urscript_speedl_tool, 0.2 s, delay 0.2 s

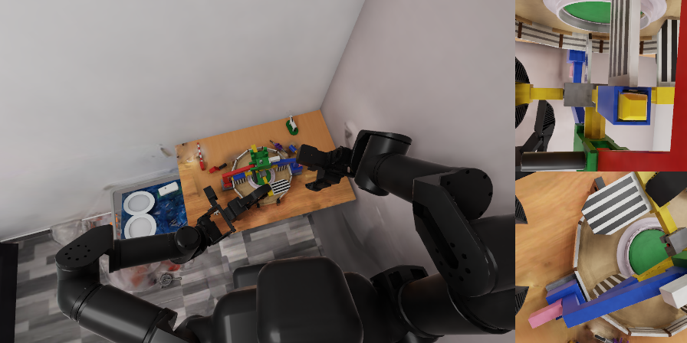R 170 785 237, -28 96 7, 20 -2 98, 52. L 23 804 201, 82 1 57, -3 -100 5, 16. Camera 908, -1 95 31, 100 1 0

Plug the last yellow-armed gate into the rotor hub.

speedl(in_tool([0.000, 0.000, 0.000, 0.00, 0.00, 0.00]), a=5) # right
rq_move(114) # right
speedl(in_tool([0.000, 0.000, 0.000, 0.00, 0.00, 0.00]), a=5) # left
rq_move(255) # left
